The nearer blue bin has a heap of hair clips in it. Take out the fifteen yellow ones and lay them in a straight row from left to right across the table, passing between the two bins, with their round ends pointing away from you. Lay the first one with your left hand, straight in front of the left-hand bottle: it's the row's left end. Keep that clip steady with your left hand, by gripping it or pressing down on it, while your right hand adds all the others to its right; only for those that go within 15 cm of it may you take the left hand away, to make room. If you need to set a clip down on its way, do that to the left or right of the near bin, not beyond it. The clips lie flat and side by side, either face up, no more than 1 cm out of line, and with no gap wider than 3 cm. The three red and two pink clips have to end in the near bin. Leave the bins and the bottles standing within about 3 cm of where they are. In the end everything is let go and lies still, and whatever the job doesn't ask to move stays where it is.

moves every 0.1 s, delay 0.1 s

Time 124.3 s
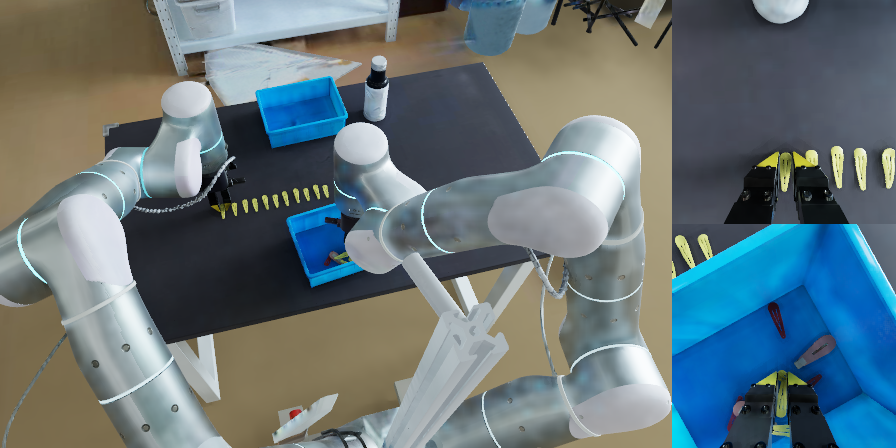C558 R510769402500600500599500484008e572621338 L427772433500600500598500520012e408643328

R499465501
R498451502
R494453504
R493462504502500503500
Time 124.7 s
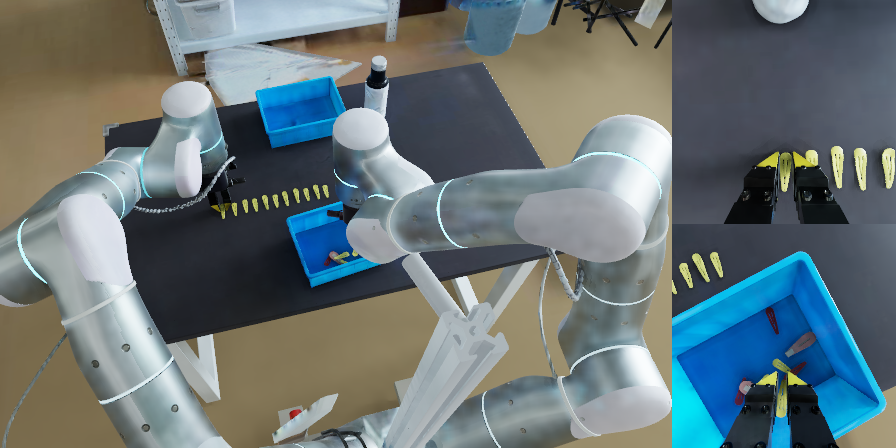C558 R512758401502600499599498485008e578616335 L427772433500600500598500520012e408643328

R496480503
R498491502
R500498501
R500498501
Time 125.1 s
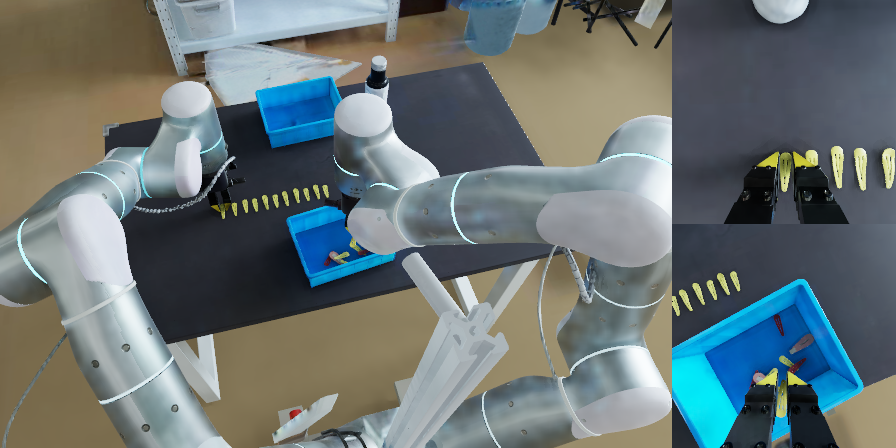C558 R511751402500600500599500484008e583614332 L427772433500600500598500520012e408643328

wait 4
R499500503500494500500
R498500506500488500500
R497500512499476500500
R496501516499466500500
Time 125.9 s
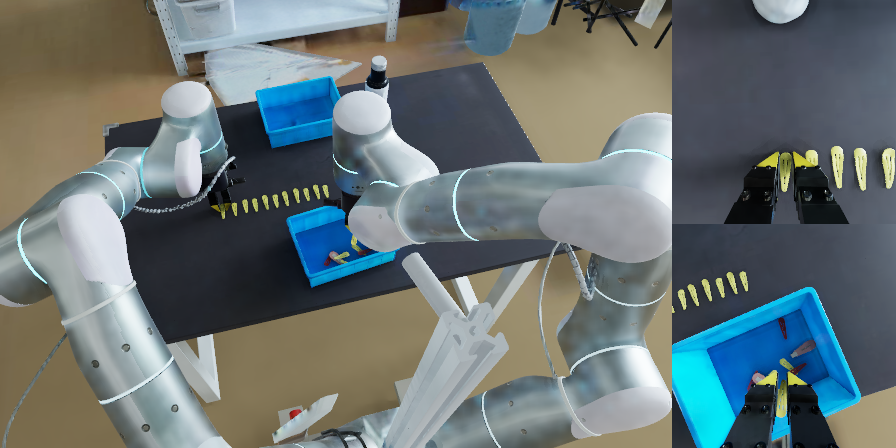C558 R510750404501600501600499501008e584614335 L427772433500600500598500520012e408643328

R494501520499461501500
R494502522498456501500
R493502523498455501500
R493501524498455501500
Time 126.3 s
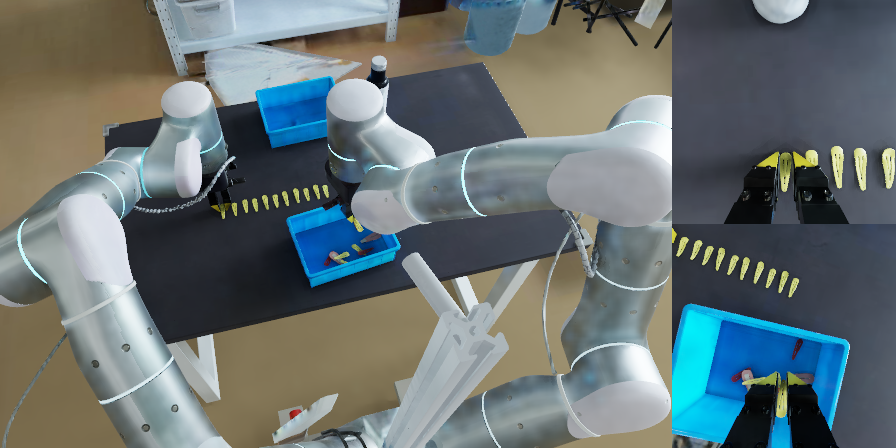C558 R509750412501600501579498562008e590618347 L427772433500600500598500520012e408643328

R493501523498456501500
R492501523498456502500
R492501523499456502500
R493501523499456501500
